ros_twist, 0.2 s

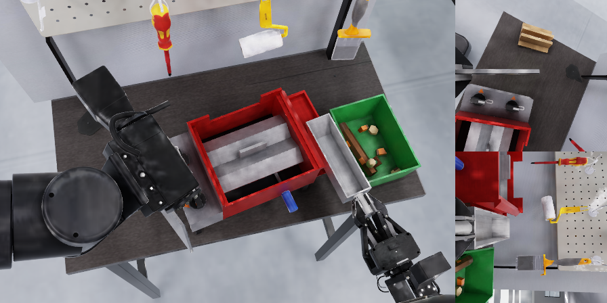R 318 -260 119, 99 15 0, 15 -99 0, 17. L 382 98 325, 28 13 -95, 40 -92 0, 5. Camera 142 44 953, 38 -10 -92, -25 -97 0

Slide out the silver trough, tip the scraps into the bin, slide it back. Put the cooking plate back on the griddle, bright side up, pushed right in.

right_twist: {linear: {x: 0.007, y: 0.016, z: -0.004}, angular: {x: 0.00, y: 0.00, z: 0.00}}
right_gripper: {position: 0.000}
left_twist: {linear: {x: 0.000, y: 0.000, z: 0.000}, angular: {x: 0.00, y: 0.00, z: 0.00}}
left_gripper: {position: 0.000}
